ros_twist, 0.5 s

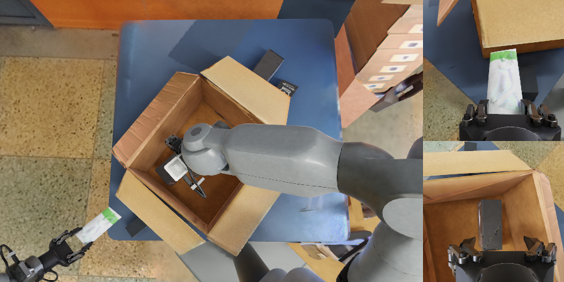R 494 -102 319, 22 15 -96, 98 -1 22, 89. L 532 290 178, -1 -63 -78, -100 3 -1, 53. Camera 357 -101 1138, 13 -12 -98, -68 -74 0

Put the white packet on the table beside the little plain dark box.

right_twist: {linear: {x: 0.030, y: 0.011, z: -0.131}, angular: {x: -0.03, y: 0.15, z: 0.00}}
right_gripper: {position: 0.089}
left_twist: {linear: {x: 0.005, y: -0.028, z: -0.140}, angular: {x: -0.04, y: 0.01, z: 0.08}}
left_gripper: {position: 0.012}
